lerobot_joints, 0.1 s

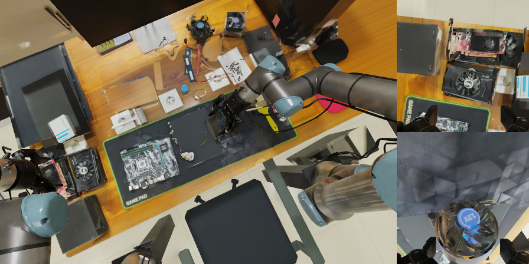R joints 92 -74 127 -127 -45 -90, 391 -86 68, -21 70 -68, -96 -4 26, 88. L joints 77 -98 113 -104 -90 71, 436 459 237, 0 0 -100, 99 12 0, 88. Camera 269 46 895, 15 -7 -99, -42 -91 0
{"right_j1.pos": 91.7, "right_j2.pos": -74.1, "right_j3.pos": 126.6, "right_j4.pos": -127.2, "right_j5.pos": -45.1, "right_j6.pos": -90.4, "right_grip.pos": 100, "left_j1.pos": 77.3, "left_j2.pos": -98.0, "left_j3.pos": 112.7, "left_j4.pos": -104.4, "left_j5.pos": -90.2, "left_j6.pos": 70.7, "left_grip.pos": 100}

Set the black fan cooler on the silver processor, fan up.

{"right_j1.pos": 91.7, "right_j2.pos": -74.0, "right_j3.pos": 126.9, "right_j4.pos": -127.4, "right_j5.pos": -45.1, "right_j6.pos": -90.3, "right_grip.pos": 100, "left_j1.pos": 77.3, "left_j2.pos": -98.0, "left_j3.pos": 112.7, "left_j4.pos": -104.4, "left_j5.pos": -90.2, "left_j6.pos": 70.7, "left_grip.pos": 100}
